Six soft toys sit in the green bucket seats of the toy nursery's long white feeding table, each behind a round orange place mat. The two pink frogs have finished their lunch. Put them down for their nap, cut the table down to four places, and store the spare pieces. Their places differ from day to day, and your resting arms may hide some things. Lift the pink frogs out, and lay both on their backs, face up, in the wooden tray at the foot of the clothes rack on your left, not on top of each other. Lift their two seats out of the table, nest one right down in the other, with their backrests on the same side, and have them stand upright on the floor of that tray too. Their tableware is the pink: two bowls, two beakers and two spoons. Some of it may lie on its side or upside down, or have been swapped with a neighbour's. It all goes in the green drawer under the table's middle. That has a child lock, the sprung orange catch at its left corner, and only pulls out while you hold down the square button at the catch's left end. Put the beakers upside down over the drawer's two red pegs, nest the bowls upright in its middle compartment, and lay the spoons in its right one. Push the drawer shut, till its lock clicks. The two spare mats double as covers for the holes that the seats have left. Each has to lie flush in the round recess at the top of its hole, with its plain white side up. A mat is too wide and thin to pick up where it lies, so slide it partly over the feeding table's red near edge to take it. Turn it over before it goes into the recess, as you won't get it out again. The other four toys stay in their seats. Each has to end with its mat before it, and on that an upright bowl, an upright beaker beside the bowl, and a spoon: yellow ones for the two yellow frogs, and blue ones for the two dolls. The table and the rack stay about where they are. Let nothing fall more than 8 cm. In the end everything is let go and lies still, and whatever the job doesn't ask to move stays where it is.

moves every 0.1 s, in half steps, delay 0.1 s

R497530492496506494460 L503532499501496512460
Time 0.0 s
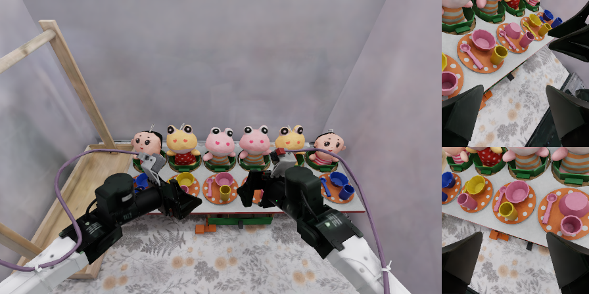C545 R522641348457540581590529533088 L478639339576521561563452439089

R496560485492512488460 L504562500502492521460
R494608473488522477460 L507614499505486539460
R493634466487530470486 L510646498508482552460
R498642469488538468491 L507660503513478560460
R503640477490544467500 L503656514517474560469
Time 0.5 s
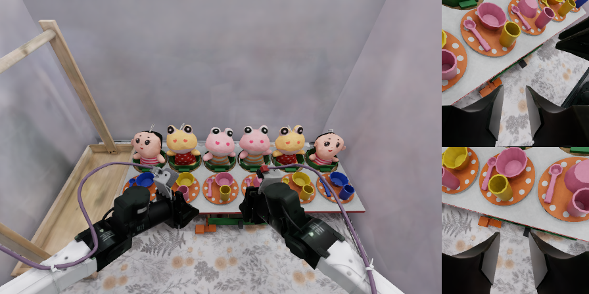C545 R519659341466553578594519528038 L480658336569536563573463442021

R507620488495546472500 L497626523522474554490
R510602491500544476500 L497602527524474545500
R510570498505538485500 L497566527524478535500
R508550501507532490500 L500542526523482523500
R508524508508524497500 L499514522519488512500
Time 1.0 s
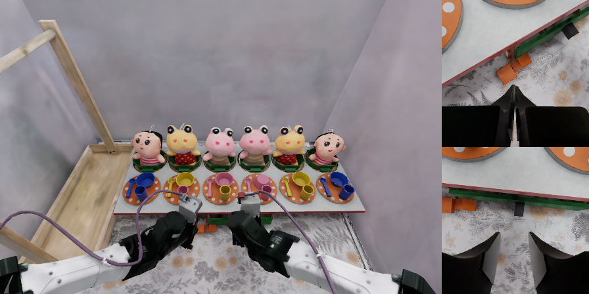C545 R519684335492565575599500511038 L481686335546555570586492449000

R507506510509518500500 L500494520515492505500
R509496510510514502500 L503484514513496499500
R505492509508510501500 L506484511512498499500
R506494507506508501500 L506486507509500500500
R505496504506506501500 L505488504506500501500
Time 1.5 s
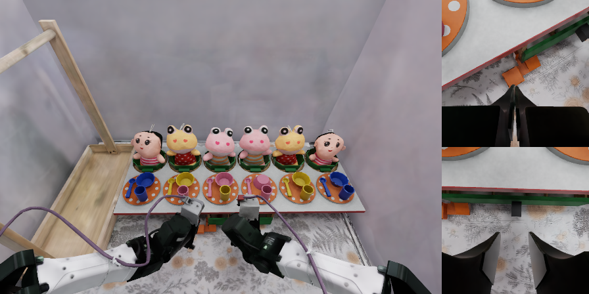C545 R519687335497564577600499504038 L480688337541553575588498453000

R503496503504506500500 L505492502
R503498503 L504494502
L503494503
L503496503
hold
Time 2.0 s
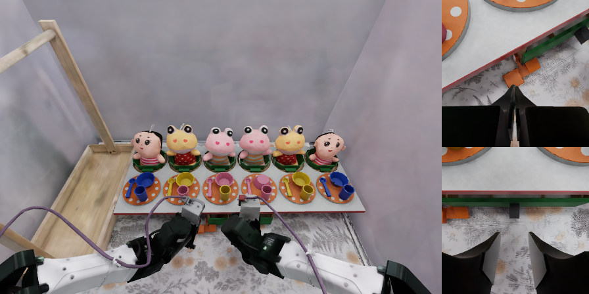C545 R520686336499562578600499502038 L480687338541551576588500453000

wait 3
L502496501
L502496501
L502496501
L502496501
R498512510 L503512508
R497526521 L503528514
R495538531 L505542519501500498500
R497546536 L503550519
R497542538499494502500 L497548516
R492532538501492503500 L492546508
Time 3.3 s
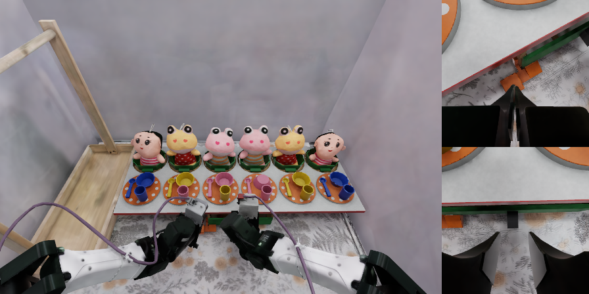C545 R520692340502562578600498499038 L482692340540551576588501453000

R491516526503492503500 L493540501
R489508515501490503500 L495536498
R490504502501492503500 L493536495
R494506499499492502500 L492538494
R497506497497494501500 L490530493
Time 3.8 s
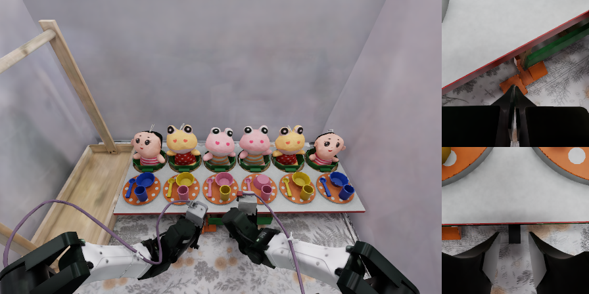C545 R519694345501561579600499500038 L482697342540549577589500454000

R500508496498494499500 L488528493
R500508496 L483530488494502504500
R501504498 L481530488494502504500
L481530488493502506500
L481530488493502506500
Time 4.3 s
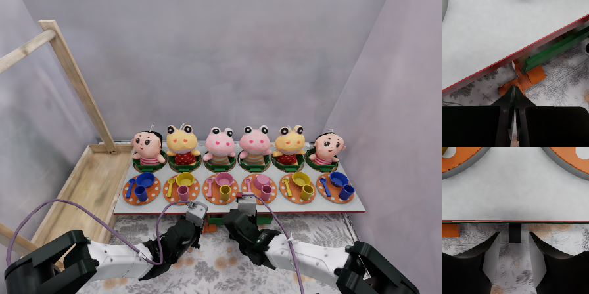C545 R519695344499562578600499502038 L483697343542546578589499453000

L481530488492502508500
L484528486492502508500
L487524490494500508500
L491518492495500507500
L492516492495500507500
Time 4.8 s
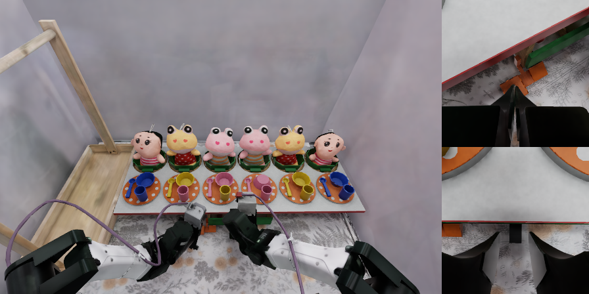C545 R519695344499562578600499503038 L482699342542547577588498453000

L492512492496500505500
L494512493496500505500
L494510493
L495508496
L495508496
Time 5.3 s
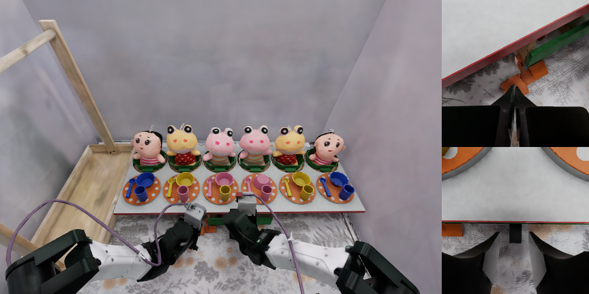C545 R519695344499562578600499503038 L482700342542548577588499453000

L495508496
L495508496
L495508496
L496508494
L495508496
L495508496
L495508496
L495508496
R500498500500500500463 L495508496
R500498500500500500463 L495508496
R500498500500500500476 L496508494
R498498499499500502485 L496508494
R498498499500500500485 L495508496
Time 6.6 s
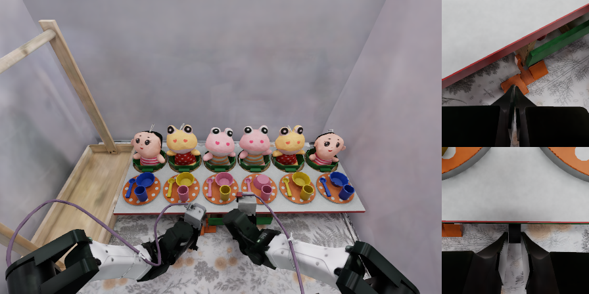C545 R519695344499562578600499502016 L482700342542548577588499453000

R498498499500500500485 L495508496
L495508496
L495508496
L495508496
L495508496
R501500472 L495508496
R503500444 L497506497
R504500417 L497506497
R504500401 L497506497
R505500399 L497506497
R505500399 L497506497
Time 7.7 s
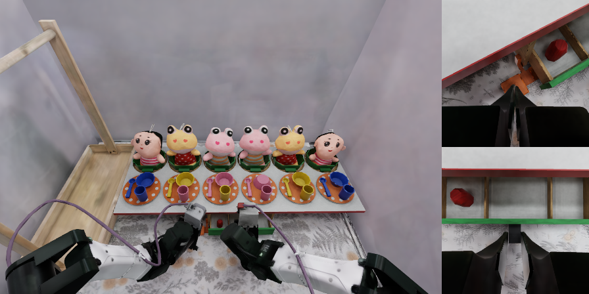C545 R520695332499563578600499502016 L482700342542548577588499453000

R504500406 L497506497
R504498410 L497506497
R505498428 L496484494
R504498441 L492462492
R504498467 L485436489
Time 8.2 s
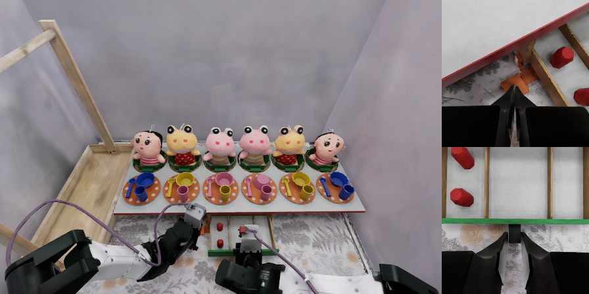C545 R520695315499562578600499502017 L481700341541549577588499453000

R503498484 L485410494
R502498496 L485390500506500492500
L492362514514500484500
L504354526520500478500
L511360529523500477500
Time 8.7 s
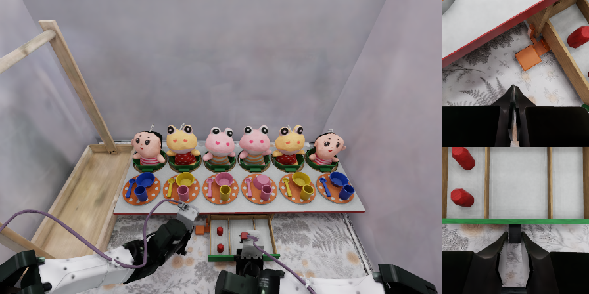C545 R520695312499562578600500502016 L471694334535561571588504453000

L521390531523500477500
L528410532520500478500
L535418535522500475500
R501498503 L541412540525500472500
R501498503 L544408543528500471500
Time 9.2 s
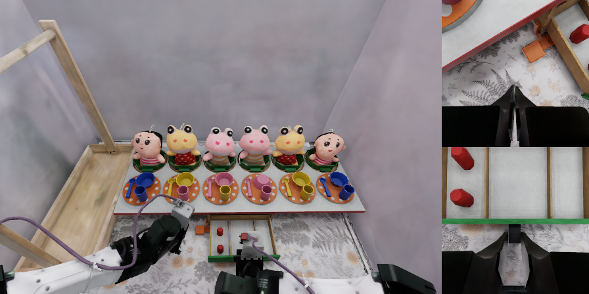C545 R520695312499562578600499502016 L468690332533564569588505453000

R501498503 L545406546529500469500
R501498503 L543410545528500471500
R501498503 L538422538525500474500
R501498503 L531442529520500478500
R501498503 L523462521516500483500
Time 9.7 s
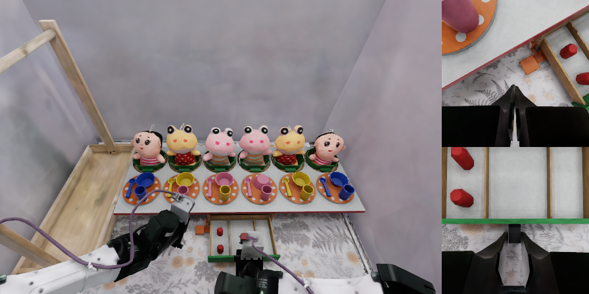C545 R520695312499562578600499501016 L471683336537557573588503453000

L518474514512500488500
L515482511508500491500
L508490506505500493500
L505496502
hold
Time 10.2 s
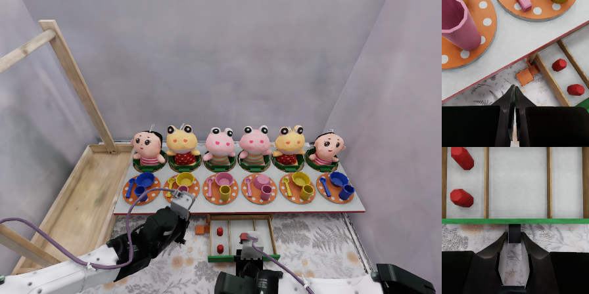C545 R520695312499562578600499501016 L474678338541550576588500453000

L499506497
L497508497
L497508497
L497508497
L497508497
L497508497
L497508497
L497508497
R501498503500500500521 L497508497
R501498503500500500521 L497508497
R501498503500500500519 L497508497
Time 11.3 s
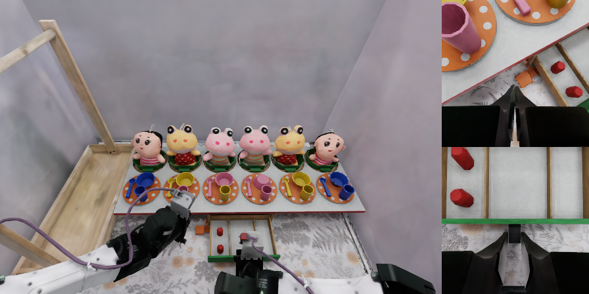C545 R520695312500561579600498502025 L474678339541549577588499453000

R496506494494500504500 L497508497
R495510491490500507500 L496508498
R494510489490500507500 L496506498
R494510489490500507500 L498504499
R494508489491500505500
